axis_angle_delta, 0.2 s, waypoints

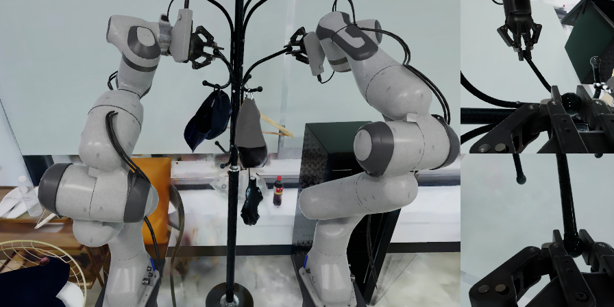R 448 -243 1521, 73 64 -25, 1 35 94, 23. L 271 21 1541, 45 -85 -27, -27 16 -95, 23. Camera -749 -8 1703, 88 0 -47, -1 -100 -1

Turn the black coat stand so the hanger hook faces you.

right position: -1.2 0.7 0.2; rotation: 0.11 0.33 -0.94 9.4; gripper: 0.0
left position: 8.7 5.3 0.4; rotation: 0.66 -0.30 0.69 10.0; gripper: 0.0
